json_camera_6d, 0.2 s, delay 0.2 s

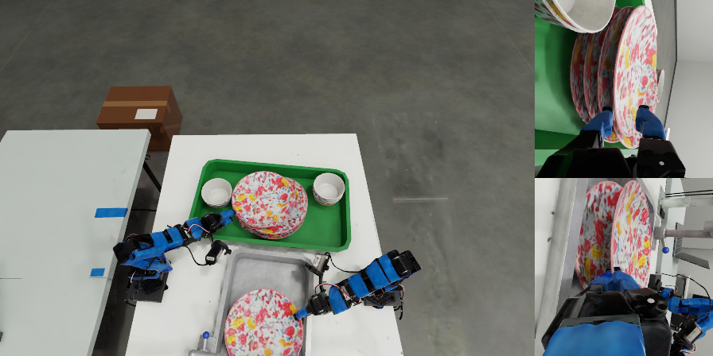R 79 359 763, -81 52 26, -49 -38 -79, 2. L -117 121 896, 75 -23 61, 32 -68 -66, 29. Camera 934, -1 -53 -85
{"right": {"position": [0.079, 0.359, 0.763], "rotation": [0.314, 0.767, -0.560, -0.487, -0.376, -0.788], "gripper": 0.002}, "left": {"position": [-0.117, 0.121, 0.896], "rotation": [-0.571, -0.694, 0.439, 0.323, -0.681, -0.657], "gripper": 0.029}}

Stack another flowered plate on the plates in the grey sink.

{"right": {"position": [0.080, 0.364, 0.764], "rotation": [0.320, 0.765, -0.559, -0.491, -0.371, -0.789], "gripper": 0.000}, "left": {"position": [-0.115, 0.114, 0.896], "rotation": [-0.576, -0.690, 0.438, 0.316, -0.682, -0.659], "gripper": 0.030}}
